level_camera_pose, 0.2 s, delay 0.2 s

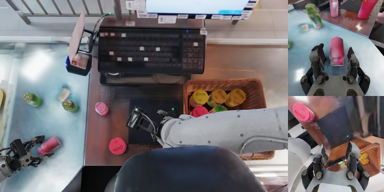R 51 755 107, -20 94 27, 45 -15 88, 69. L -406 933 43, 78 34 52, 55 0 -83, 70. Camera 964, 0 96 27, 100 0 0
R513689277480594527545485588069 L399733261578534552555500417070

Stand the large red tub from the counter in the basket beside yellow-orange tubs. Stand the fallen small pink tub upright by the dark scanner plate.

R486701263478596518505483598069
